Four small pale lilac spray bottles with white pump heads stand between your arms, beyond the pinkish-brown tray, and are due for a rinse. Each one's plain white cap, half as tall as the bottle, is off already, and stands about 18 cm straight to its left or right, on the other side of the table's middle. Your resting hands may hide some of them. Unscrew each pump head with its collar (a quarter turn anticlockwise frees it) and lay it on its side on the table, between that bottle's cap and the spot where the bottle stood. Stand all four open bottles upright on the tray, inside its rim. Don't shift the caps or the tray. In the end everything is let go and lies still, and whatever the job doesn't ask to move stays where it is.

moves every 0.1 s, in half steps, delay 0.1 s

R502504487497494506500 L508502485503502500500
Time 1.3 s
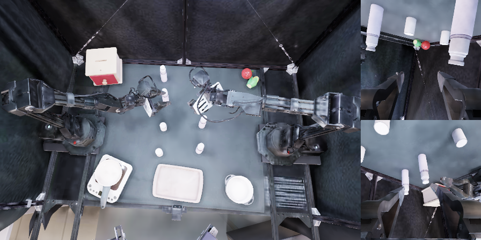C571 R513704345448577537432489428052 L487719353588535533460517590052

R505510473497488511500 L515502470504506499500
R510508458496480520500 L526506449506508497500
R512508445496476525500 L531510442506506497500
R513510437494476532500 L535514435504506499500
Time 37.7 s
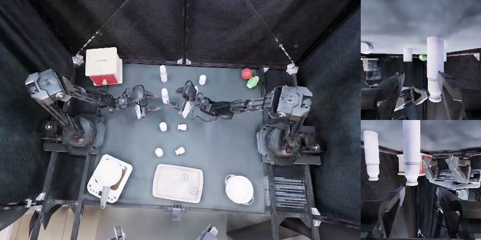C571 R488724358412525541458500409050 L474739357591536522476500597050

R512522519499506501500 L500506527501494499500
R512526516499506501500 L500504527501494499500
R512524519 L500504524
R512524516497504500500 L502500523
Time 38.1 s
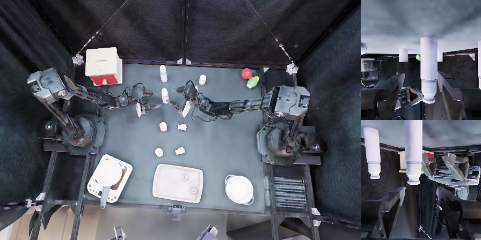C571 R487724359412522542456500410050 L474739360590536524474500597050

R512524513 L501502518
R512524513 L501502513
R512524510 L502502511
R512526510 L501504507
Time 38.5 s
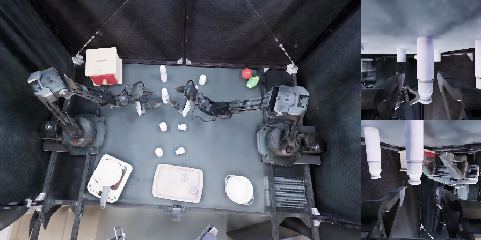C571 R487724359412521543456499410050 L474740361590536524474499597050

R514524512 L502502509
R511520509 L500502508
R507512505 L500500506
R503508500
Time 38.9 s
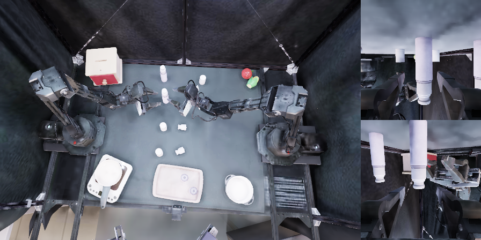C571 R489727361413523543455499411050 L474740362590536525474500596050

hold
hold
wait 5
R480506510 L521508508
R459510521 L542514513
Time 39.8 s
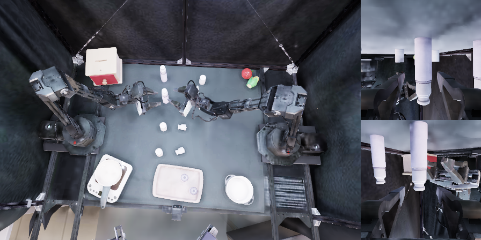C571 R489728361413524543455499411050 L475740363590535525473499596050

R444510530 L556522514
R436506531 L562524508
R457498524 L541516500
R477490513 L520508495
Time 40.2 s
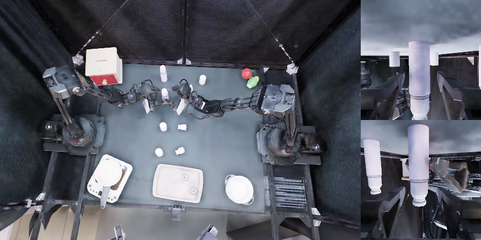C571 R481732365413525543455499411050 L484744366590535526472499596050

R488486508 L509500495
R491486505 L505502493
R491486502 L505500493
R491486502503500503493 L505500493
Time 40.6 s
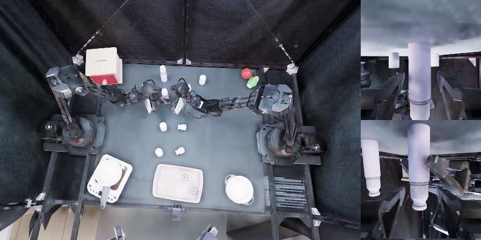C571 R480732366413525543455499411050 L484744367590535526472499596050

R491488502503500503493 L506498492
R494492503503500500490 L503498494500500500494
R497494500501500501493 L500498497500500500494
hold
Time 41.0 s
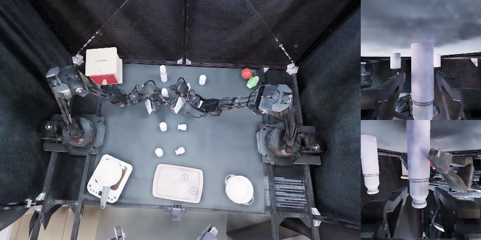C571 R479730366413523544455499411039 L485744366590536526473499596045

hold
hold
hold
R500502497501500499462 L499498501500500500460
R501502499499500499462 L501498501500500500460
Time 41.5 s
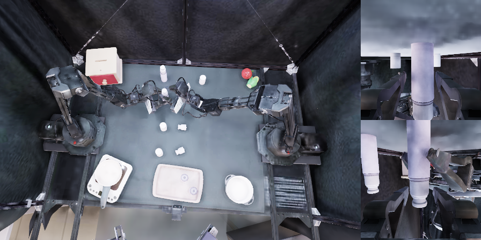C571 R479730366413523544455499411024 L485744366590536526473499596031

R499500499500500500476 L500500500500500500469
R499500499500500500478 L500500500500500500470
R500498500500500500478 L500500500500500500470
R500502500499500499478
R500496497500486500490 L500494497500514500490
R499492493500470500490 L502490493500528500490
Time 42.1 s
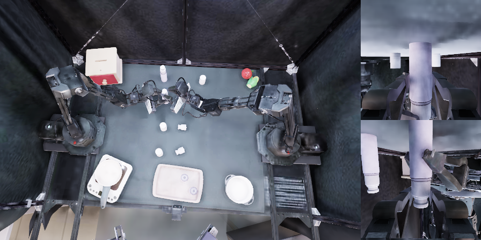C571 R479730366412523542457499410023 L485744365590536523475500597030

R502490490501460499490 L502488490503540500490
R502486487503456497490 L503484489504546499490
R502482485506454497490 L503480486503548497490
R501480483507454499490 L502482482503548497490
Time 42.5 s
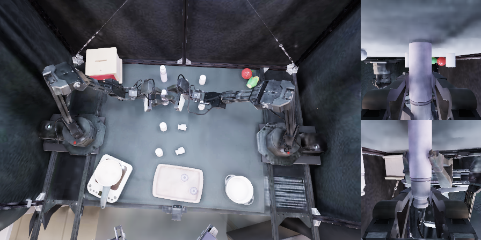C571 R478728363404523518481497402023 L484742363593537499501500600030

R502484479507452499490 L502484479503548497490
R502486476504452499490 L500488476501546499490
R501490475503454497490 L498492474500546500490
R503492473503454497490 L498492472500546500490
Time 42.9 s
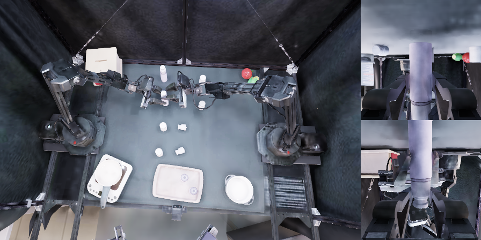C571 R478725359403523490510499400023 L484739358589536473529499596030

R503488470503454500490 L498494469500546500490
R503488470503454500490 L497494470500546500490
R501492475503460500490 L497496470499542499490
R502494476501464499490 L497498473499536499490
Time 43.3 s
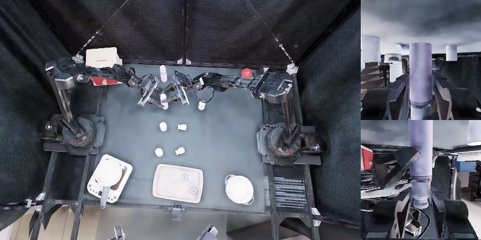C571 R478723352410523464537500407023 L483738352578536449555499584030

R502482487501478499490 L498500486497520500490
R504476499500490500490 L502500496499508501490
R503474503
R503470506 L501504504
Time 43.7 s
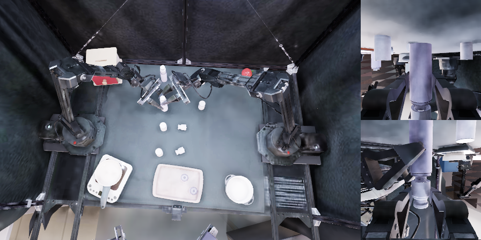C571 R478721350414524455546499411023 L483738350573536442562499578030

R501466507 L501502504
R502462509 L501504504
R501462504 L501502504
R501460507 L500502503
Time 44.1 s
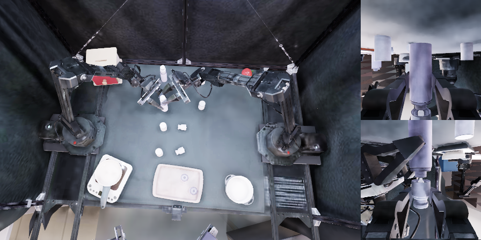C571 R478719350414524455546499411023 L483738350573536442563500578030

R501462507
R501468507
R501474507
R500474508
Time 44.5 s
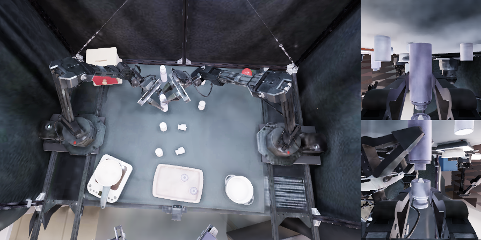C571 R478718350414524454547499412023 L483738350573536442562500578030

R500474506
R501478507
R500480506
R500490503
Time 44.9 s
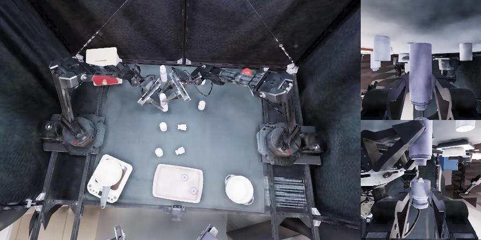C571 R478715351414524455546500411023 L483738350573536442562500578030

R500494503
hold
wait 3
R512500508505516493490 L491496484
R528500515509530489490 L484492468501496501490
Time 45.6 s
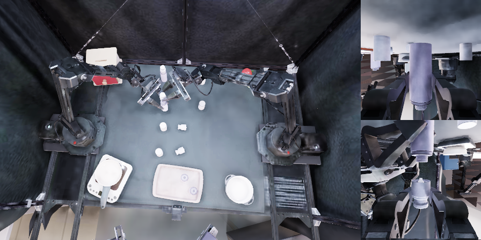C571 R479714352413524458544500410023 L483738350573536442562501579030

R539516510509538483490 L482472448503490500490
R542536502511540479490 L486456437501484499490
R539556489509538478490 L497448426502484496490
R531570474508532476490 L506448427502484496490
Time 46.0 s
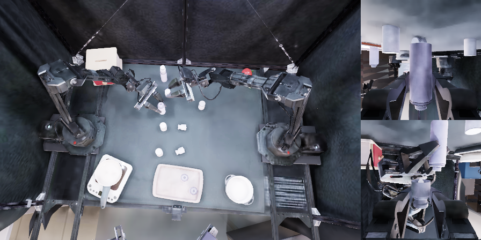C571 R485716356408535484519505402023 L481732342579536450554500584030

R521562470504522480490 L505462444500488497490
R518562472504522480490 L510474437499490499490
R518572472504524478490 L513484428497488500490
R515568470502520479490 L513488431499492501490
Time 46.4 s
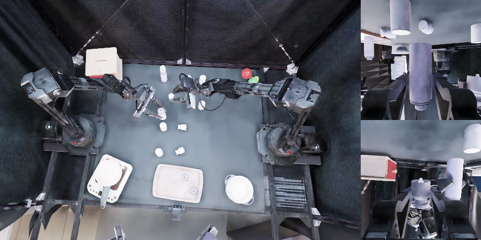C571 R489724354410544500503508400023 L483725332584534457546499589030

R515566470501518477490 L513500426
R518568472501520475490 L513506426501496501490
R518568472501518475490 L512510421
R515564472500516473490 L513512417
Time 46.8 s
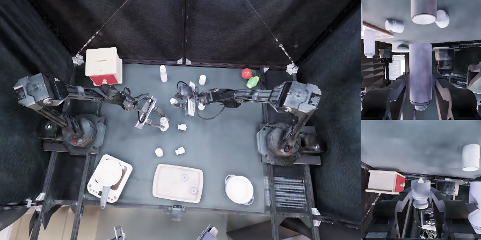C571 R490731351417554513491510401023 L486725320585534460543499590030

R517562477498516472490 L512518418500502503490
R518562478498516472490 L511520414
R516558482500516470490 L509526413500506503490
R513554485498514469490 L509528413500508506490
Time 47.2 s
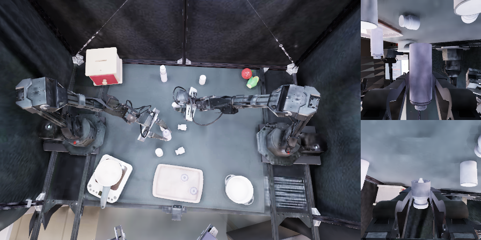C571 R493738350427565522481512403023 L489726307585533459544498590030

R510550488498512469490 L508530411500508506490
R506542489498506477490 L505520441500506503490
R509540492495506477490 L505516438501508501490
R510540496493508474490 L511516433503506500490
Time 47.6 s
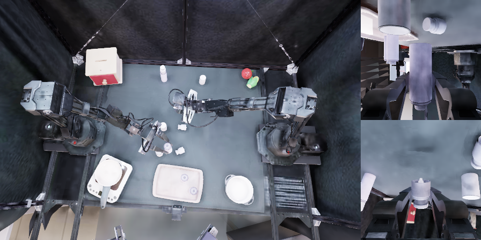C571 R495741350438574527475514404023 L490730296583535457546500589030

R513540499490508471490 L509520413503510500490
R514540501487506468490 L508520406500510500490
R515534505486506467490 L508520408500508500490
R518534508486506467490 L506518415501508501490
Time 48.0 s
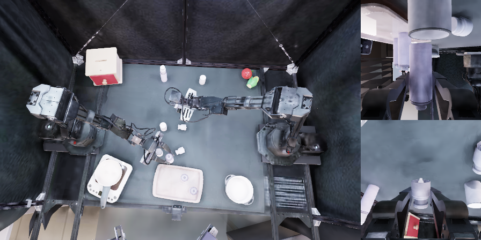C571 R497744351452584525472512405023 L492733282582535454549500587030

R520530519483506467490 L508518414503506500490
R523528525482504465490 L509518413
R520526525484504471490 L505516422500506500490
R522526524483504470490 L504514428
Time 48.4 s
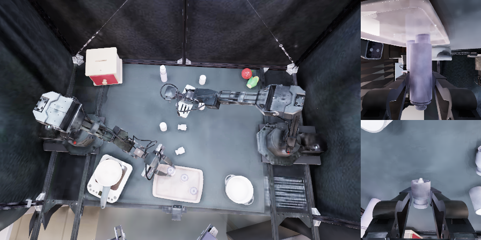C571 R500745355468593517470507405023 L493737268581535453551500586030

R520526519483502470490 L507514437
R522524518484500471490 L507514439501502499490
R516522512490498480490 L501508453
R514526509490500480490 L502508463
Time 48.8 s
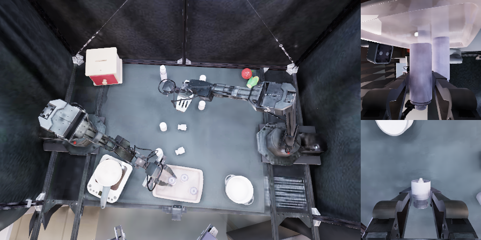C571 R502746358481598509469503405023 L494739260581535453550500586030

R514528506488500478490 L506508468501502499490
R515528508487500477490 L504510466
R514522509490500480490 L503508465
R512522508494500484490 L500508470
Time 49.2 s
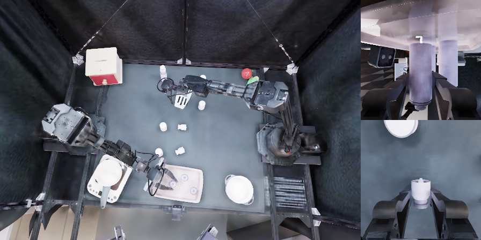C571 R503748360491600503467500405023 L496741257581536454549500587030

R507524502495498486490 L498506477
R507532499495496483490 L499510484
R507534499495496480490 L498512486
R507532499497498481490 L498510486
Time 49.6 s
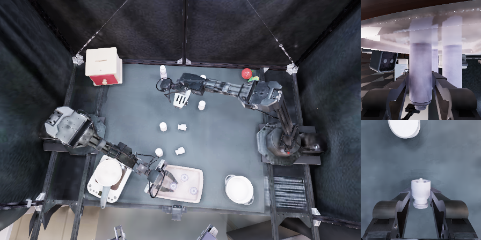C571 R504750360499600499467499406023 L496743256581536454549500587030

R507524496496498487490 L498506486
R504520496498496491490 L495504486
R504518496500496494490 L493502487
R504518496500496494490 L493506487
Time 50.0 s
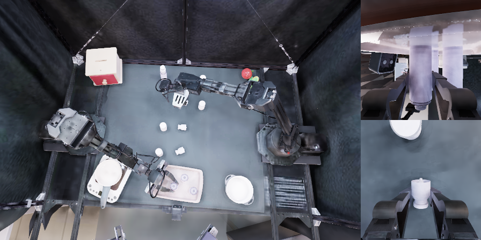C571 R504751360502600498467499406023 L497743256582535454549500587030

R504516496500496494490 L493504487
R506516495500498494490 L493504487
R503512497 L492506488
R503508497 L493504490
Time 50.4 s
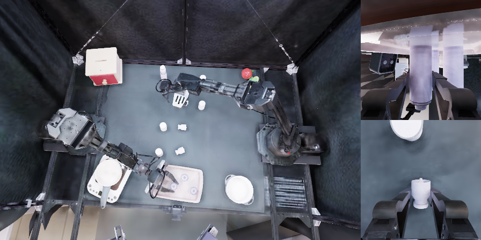C571 R505752361504600498467500405023 L497743255582535454549500587031

R500506497 L493504493
R499502496 L495504494
R499500496 L497504497
R499500496 L496504498
